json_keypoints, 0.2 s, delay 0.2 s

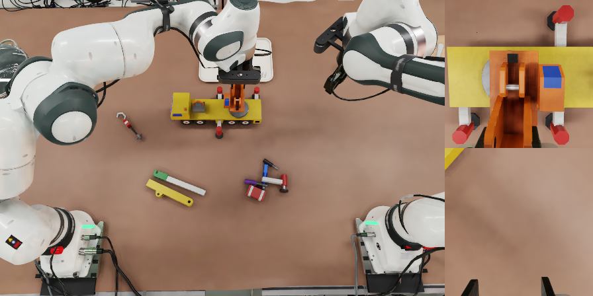R 401 -329 260, 0 0 -100, 69 -72 0, 57. L 474 -39 154, -3 1 -100, 2 100 1, 37. Camera -86 10 1033, 35 1 -94, -1 -100 -1
{"right": {"points": [400.7, -329.1, 380.3, 374.5, -301.0, 260.3, 427.9, -356.6, 260.4]}, "left": {"points": [477.1, -40.6, 274.4, 474.2, -10.3, 154.8, 473.0, -67.7, 154.1]}}

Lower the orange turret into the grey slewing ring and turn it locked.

{"right": {"points": [400.7, -328.8, 380.4, 374.4, -300.7, 260.4, 427.9, -356.3, 260.5]}, "left": {"points": [477.7, -42.9, 274.6, 473.4, -34.1, 154.6, 473.2, -54.1, 154.8]}}
